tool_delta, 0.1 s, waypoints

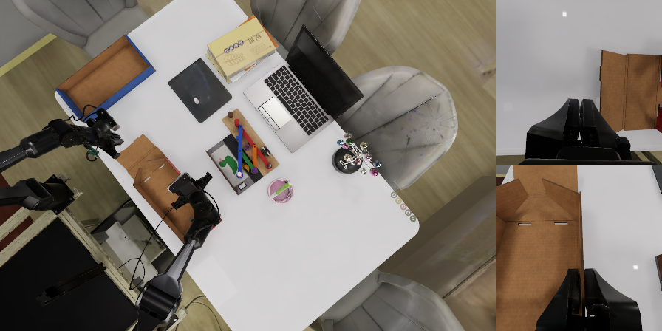R -218 1022 33, -47 74 48, 74 3 67, 3. L -455 1004 176, 27 96 9, 64 -11 -76, 0. Camera 1063, 0 100 9, 100 0 0

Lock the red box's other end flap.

R500500500501499500497 L495501513498496497500
